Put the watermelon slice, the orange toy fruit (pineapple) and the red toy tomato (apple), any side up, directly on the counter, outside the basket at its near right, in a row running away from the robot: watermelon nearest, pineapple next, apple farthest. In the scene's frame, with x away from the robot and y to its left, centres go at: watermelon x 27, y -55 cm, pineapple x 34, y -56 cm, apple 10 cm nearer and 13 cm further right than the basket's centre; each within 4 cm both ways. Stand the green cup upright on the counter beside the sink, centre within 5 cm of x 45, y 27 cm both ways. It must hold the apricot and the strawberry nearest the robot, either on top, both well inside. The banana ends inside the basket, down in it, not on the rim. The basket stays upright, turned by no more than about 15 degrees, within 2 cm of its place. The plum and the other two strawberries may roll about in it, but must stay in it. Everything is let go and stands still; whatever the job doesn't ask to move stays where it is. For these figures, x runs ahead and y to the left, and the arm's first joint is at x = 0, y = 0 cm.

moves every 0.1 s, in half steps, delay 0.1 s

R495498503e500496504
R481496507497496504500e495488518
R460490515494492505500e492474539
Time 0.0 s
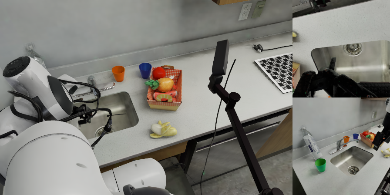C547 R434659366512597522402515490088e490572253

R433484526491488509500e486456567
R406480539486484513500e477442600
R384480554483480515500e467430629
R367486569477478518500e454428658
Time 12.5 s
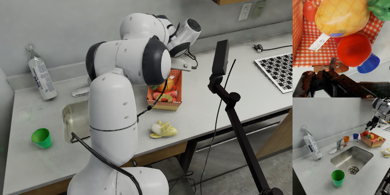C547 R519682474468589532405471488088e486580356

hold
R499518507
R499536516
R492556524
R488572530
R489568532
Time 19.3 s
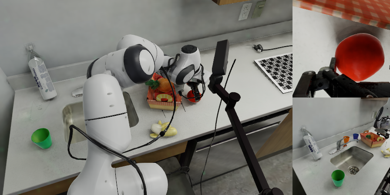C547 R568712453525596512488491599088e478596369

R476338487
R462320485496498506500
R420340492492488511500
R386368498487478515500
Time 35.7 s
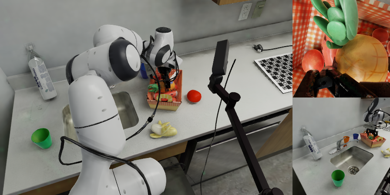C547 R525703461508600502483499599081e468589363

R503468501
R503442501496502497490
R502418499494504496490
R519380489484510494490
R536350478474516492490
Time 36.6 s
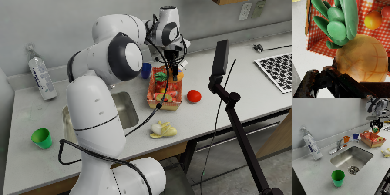C547 R537680454514598488489514598081e471585361

R686500421467522483490
R684504426465518483490
R675514431464516482490
R668524434463514483490
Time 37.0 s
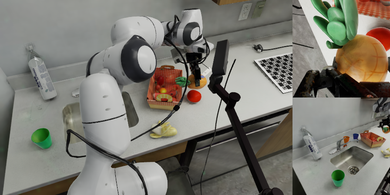C547 R564680440518594472501528596081e481591365

R627562450471510485490
R589594464480506490490
R543616479486502494490
R515622495491498495490
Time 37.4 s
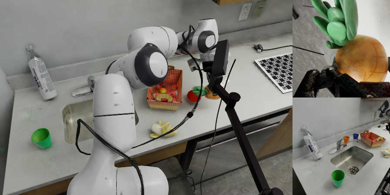C547 R583689430521589460509539592081e489601371

R503606505
R499590507
R501568506
R503554505504506500490
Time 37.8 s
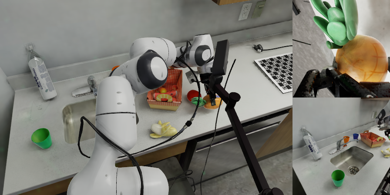C547 R583705429523587457506543590081e490609374

R504534505504508500490
R503520505504508500490
R503512507504506500490
R502508508504506500490
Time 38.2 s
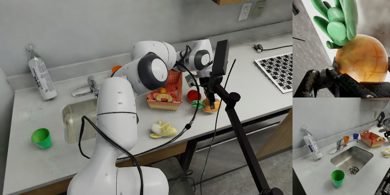C547 R584710429523587457506543590081e490611375

R500508509504506500490
R499508507503506501490
R501506506503506501490
R503504505
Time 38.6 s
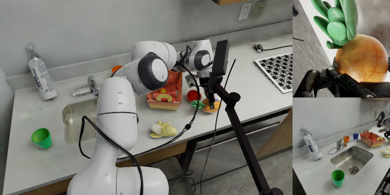C547 R583711429523588458508542591081e491611375

R503502505
R503500505
hold
hold
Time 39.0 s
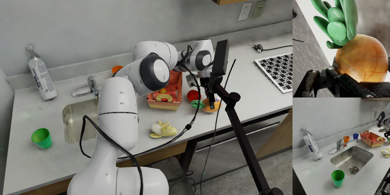C547 R584711430522588459509540591081e492611375

hold
R496500497
R497498495
R498498496
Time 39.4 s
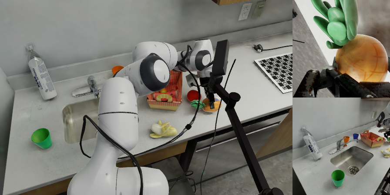C547 R584711430522588458509541591081e492612375

R498498496
hold
hold
R499498498500500500514
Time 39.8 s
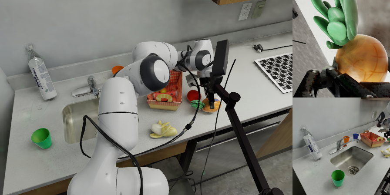C547 R584711430522588458509541591081e492612375

R499498498499500498508
R499498498499500498508
R502498499
R496480506
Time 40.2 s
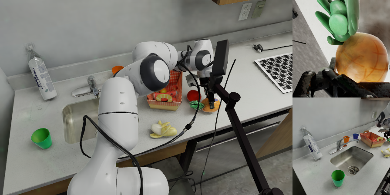C547 R584711430522588458509541591088e492612375

R490462516
R484430528
R480402536502498499500
R475366536508494498500
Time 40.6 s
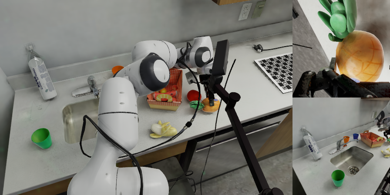C547 R583706433522588458509541591088e491611375

R475340532512492497500
R435352527514490498500
R394374525517488498500
R349428519515486499494
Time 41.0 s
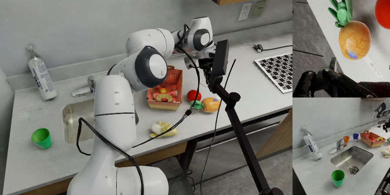C547 R579685441525590465508534594088e488602372

R323470515514488498494
R315502512516488497491
R317514508516488497500
R323516506516488497493
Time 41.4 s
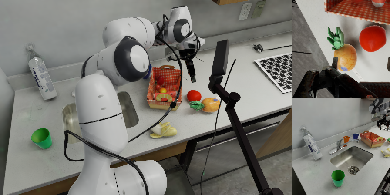C547 R553678447527592473503527596080e474591365

R327512506518488496500
R336516506519488498493
R342522505521488497500
R394550496515490499500
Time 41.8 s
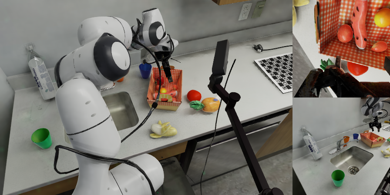C547 R526681452531594482498519598072e461585358

R442574486511494499500
R489574481506496499500
R511564481
R514540489
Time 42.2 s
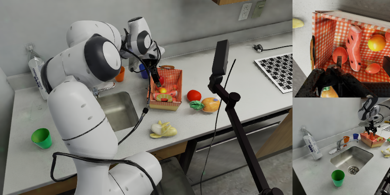C547 R515689451532594487496515599070e456583355

R507524497
R501512502
R497510504
R496508502
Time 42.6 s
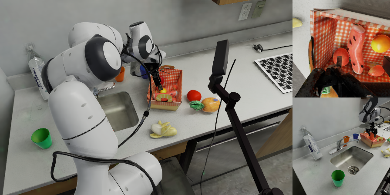C547 R517692450532594487496515599070e456584355

R497504499
hold
hold
R499496498
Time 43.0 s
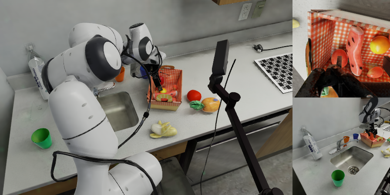C547 R517694451532594489495513599070e456584355

R498496496
R499496498
R499498498
hold
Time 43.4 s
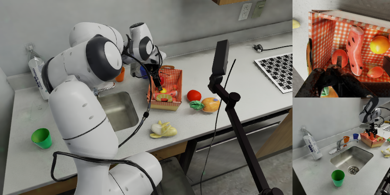C547 R517693451532594489496513599070e457583355

hold
hold
hold
R509522496500496500478
R516542492500494500478
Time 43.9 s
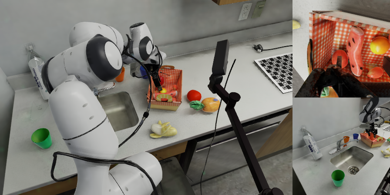C547 R517693450531594489495513599069e457583355

R526564490500494500481
R531580490497496499491
R530576494
R528568498
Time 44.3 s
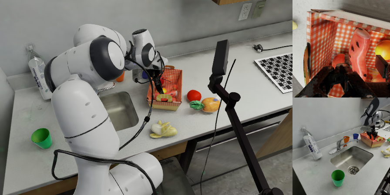C547 R519701448531595490493513599048e458584356

R523558502
R520550504
R514534506
R512522506
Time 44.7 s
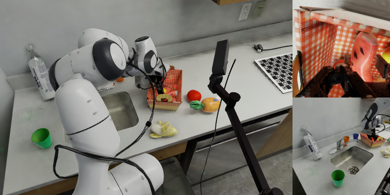C547 R522709447531594489493514599048e459587360

R510514506
R508510507
R508510507
R508510507
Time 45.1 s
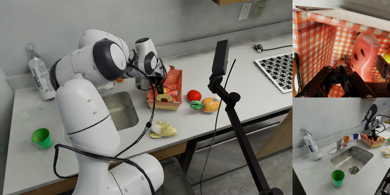C547 R522710447531594489493514599048e459588360

R508508507
R508506507
R506502508
R505498506
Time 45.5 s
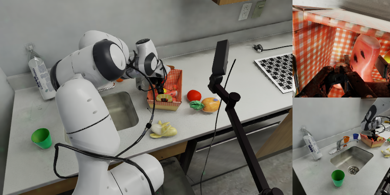C547 R522711447531594489493514599048e458589361

R504496505
hold
hold
R498498496
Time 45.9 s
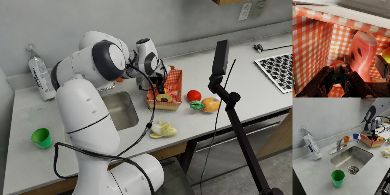C547 R523711448532594490493513599048e458590362

R496500495
R496500495
R496500495
R496500495
R496500495
R496500495
R496500497
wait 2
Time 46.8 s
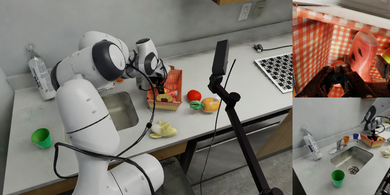C547 R523711448532594489493514599048e458590362

hold
R499498498500500500460
R499498498502500499460
R499498498502500499460
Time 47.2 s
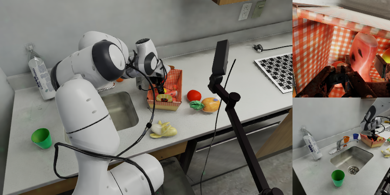C547 R523711448532594489493514599040e458590362

R502498499500500500465
R501500497500502500472
R501500497500502500472
R496484500500502500472
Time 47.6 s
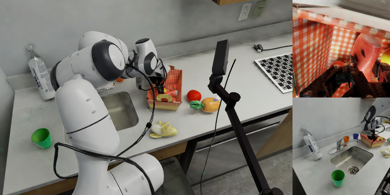C547 R523711448532594489493514599028e458590361

R489466501
R487438502
R486414502499504498490
R501376497497508495490
R515346490493514490490
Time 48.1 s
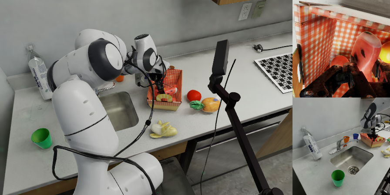C547 R522704448532594488493514599028e457588359

R553360468491516486490
R582384449492518484490
R610432429492518484490
R625470418492518484490
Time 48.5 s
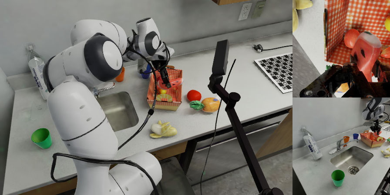C547 R530684444536591482501519598028e458582354

R627494410490516485490
R629502409492516484490
R632504414492514484490
R634502419495512485490
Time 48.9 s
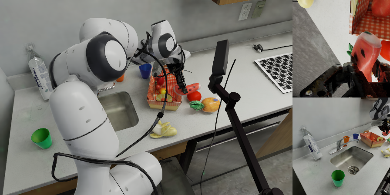C547 R549682429540588473512524596028e462580353

R637506425494510483490
R640508426494508483490
R622534439498502486490
R605558451503498488490
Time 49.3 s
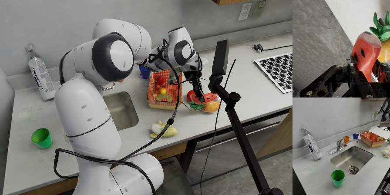C547 R568683416542585468521526594028e466580355

R573586471507492492490
R545606487512488497490
R523608502521484501490
R513600509527482505490
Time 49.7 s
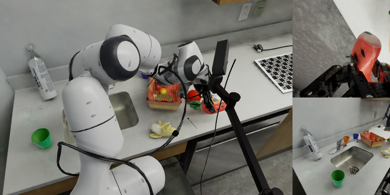C547 R578695409545585471521521596028e470583359

R508586512530480508490
R505576511531480509490
R503560512529484510490
R497544512525486510490
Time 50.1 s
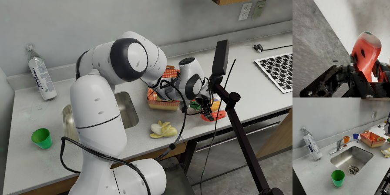C547 R580709409545588486513509599028e475585361

R495522513520490508490
R492504515512492507490
R490496516509494505490
R490494516507494505490
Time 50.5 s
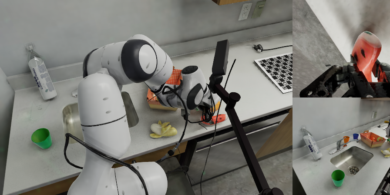C547 R581714409543590493510503599028e480585361

R491496513506494504515
R492498511506494504515
R495498507505496502515
R499498503504498503507
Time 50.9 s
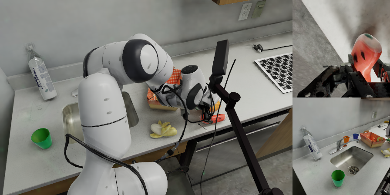C547 R580713410543590495508501600039e480584360

hold
hold
hold
hold
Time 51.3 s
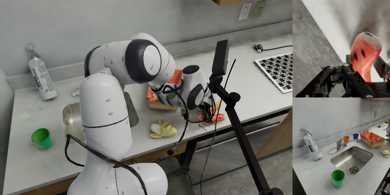C547 R580713411542591497507500600043e481583359

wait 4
R494484501496502497500
R487468502494504496500
R475442503489506492500
R461424503487508491500
R443408512481512493509
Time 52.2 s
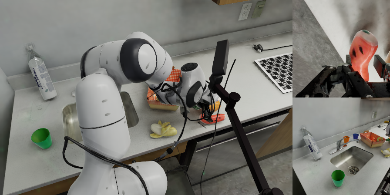C547 R578709411543590495507502600043e478582358

R432398520476516501509
R419386535470524506522
R414372553464528508515
R415370568477520513516
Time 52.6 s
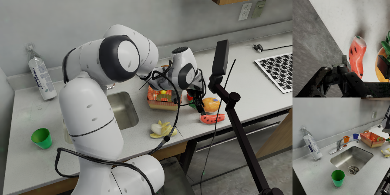C547 R566697414539590481513515598059e469579354

R418376578492512515506
R427396571508504516500
R431416564516502519500
R443440548516500519500
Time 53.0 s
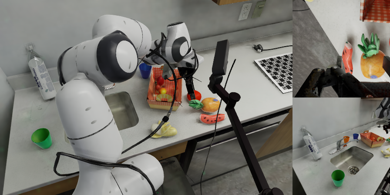C547 R554682426530593477514519597070e468576351

R454456533512500516500
R470470517507500510500
R482482509
R488488503
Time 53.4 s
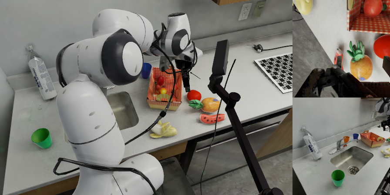C547 R548676431523596485512513599070e470573347

R491492500
R493494499
R493492499
R496492500
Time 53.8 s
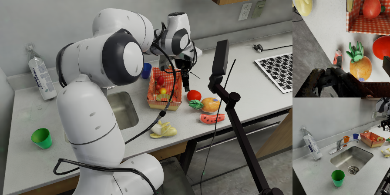C547 R548676431522596485511513599070e471572346

R496492502
R498492501
R500496500
hold
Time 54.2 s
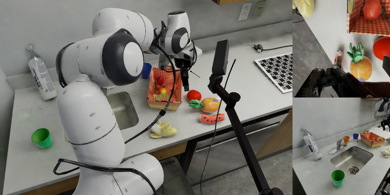C547 R547675431522596484511513598070e471572346

hold
hold
R497504508e500504504
R484514528504506498500e502510514
R466530559506512499500e509520527
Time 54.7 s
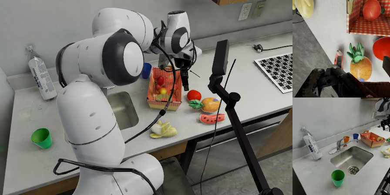C547 R546675432522596485512513598070e471572347

R447548588512518501500e516530543
R432564613515522504500e524542555
R425576625518526505500e528550562
R421582627518528509500e532556567
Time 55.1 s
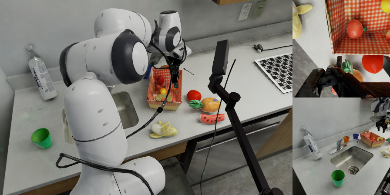C547 R535680443518598488520508598070e473574350

R426580618517528512500e533556564
R438570601515526513500e533552555
R461556576512522512500e526542545
R486542549508514507500e517532532
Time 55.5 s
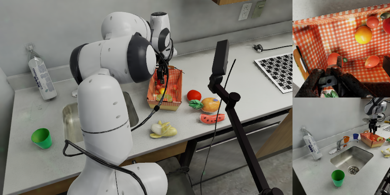C547 R521687459511599494532502595070e477579356

R502534528506508504500
R509530518504504503500
R506530513
R505530511
